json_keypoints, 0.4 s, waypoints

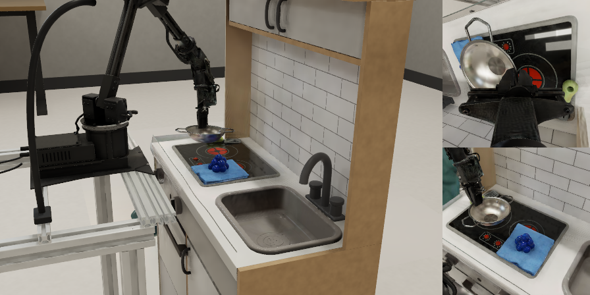R 256 141 129, -7 -42 -90, 16 89 -43, 6. Camera -100 -1027 513, 31 89 -34, 95 -33 1
{"arm": {"points": [264.7, 191.3, 237.8, 253.8, 129.4, 134.7, 257.8, 152.4, 123.8]}}

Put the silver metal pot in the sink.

{"arm": {"points": [287.9, 42.1, 264.6, 274.2, -15.0, 159.5, 278.6, 2.7, 151.2]}}
